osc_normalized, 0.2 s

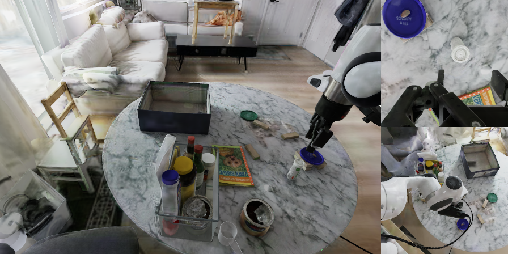R 483 -149 174, 3 2 -100, -48 88 0, 64. Camera 369 454 597, 59 -51 -63, -63 -78 5

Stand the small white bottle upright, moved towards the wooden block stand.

[-0.001, 0.000, -0.007, 0.004, 0.002, 0.002, -0.45]
